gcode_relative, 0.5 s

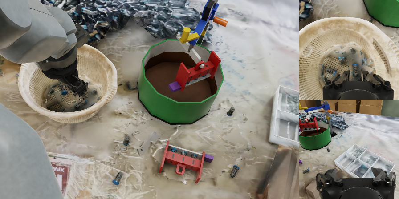R 293 -464 217, 75 29 -59, 35 -94 -1, 89. L 554 220 51, 16 -19 -97, -75 -66 0, 29. Camera 9 197 851, 55 -17 -82, -9 -99 14

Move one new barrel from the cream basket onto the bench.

T2 G91 G1 X4.3 Y-4.4 Z-28.2 A0.0 B0.0 C0.0 S28.2
